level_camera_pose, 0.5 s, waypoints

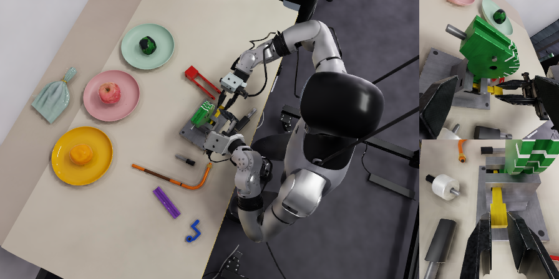R 41 910 389, -49 51 -71, -82 0 57, 16. L 16 840 310, -52 38 77, 44 -65 62, 81. Camera 972, 0 96 30, 100 0 0
R510728347451551429418500557016 L504710327448538577544435562081

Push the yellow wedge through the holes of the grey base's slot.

R509728345451551429418500557000 L504710327448538577544435562082
